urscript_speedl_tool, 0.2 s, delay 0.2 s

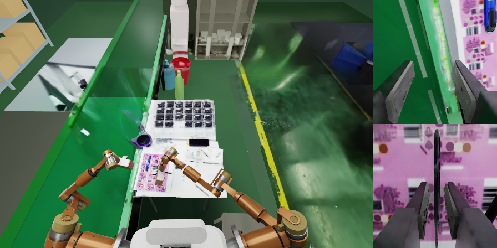R -183 1208 494, -24 97 1, 7 0 100, 12. L -397 1110 528, 5 98 20, 97 0 -24, 30. Camera 1234, 1 78 63, 100 -1 0

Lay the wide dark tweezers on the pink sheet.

speedl(in_tool([0.000, 0.000, 0.000, 0.00, 0.00, 0.00]), a=5) # right
rq_move(196) # right
speedl(in_tool([0.000, 0.000, 0.000, 0.00, 0.00, 0.00]), a=5) # left
rq_move(164) # left
